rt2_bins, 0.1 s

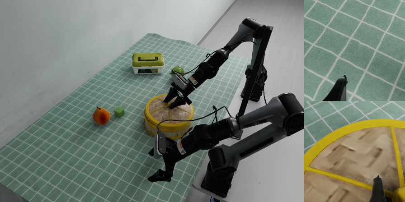R 290 95 112, 48 65 -58, 80 -59 0, 40. L 201 407 103, 63 34 -70, 48 -88 0, 99. Camera -41 859 840, 36 -67 -65, -88 -48 1

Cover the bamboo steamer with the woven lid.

0 127 127 131 129 127 128 152 128 128 128 128 128 128 0
